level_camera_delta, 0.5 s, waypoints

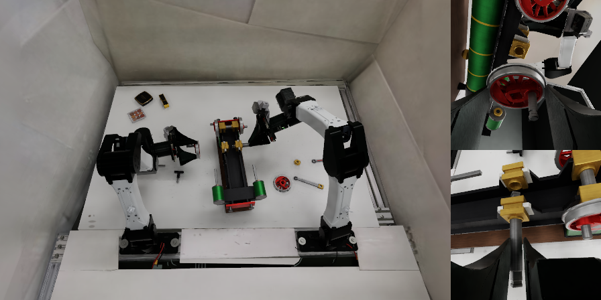R 95 814 519, -91 36 -22, -13 25 96, 15. L -121 831 496, 97 4 24, -4 -94 34, 66. Camera 953, 0 86 51, 100 0 0

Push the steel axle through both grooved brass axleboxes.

R487499499501501500485 L500500500500500500485
